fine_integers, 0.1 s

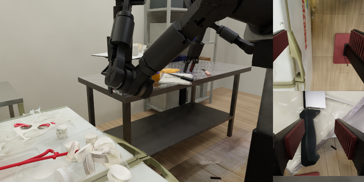R 666 -323 77, 35 -5 -94, -16 -99 -1, 48. L 378 460 139, 2 1 -100, 0 -100 -1, 86. Camera -324 926 394, 75 -59 -29, -62 -79 -1
66579,-32275,7729,30612,-2526,5577,4809,37811,46003,13919,-31341,29,-317,8560

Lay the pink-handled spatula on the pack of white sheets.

67569,-38939,7622,30141,-4241,5570,4940,37834,46028,13923,-31346,34,-331,8560
